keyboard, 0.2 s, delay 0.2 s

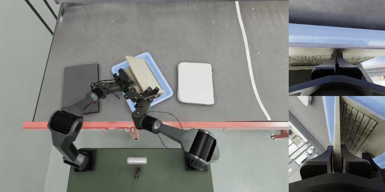R 16 772 307, 18 57 80, -65 68 -34, 12. L -83 858 390, 58 66 48, -61 -4 79, 0. Camera 897, -1 94 34, 100 1 0

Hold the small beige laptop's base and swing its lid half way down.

R> x5 L> d1 f1
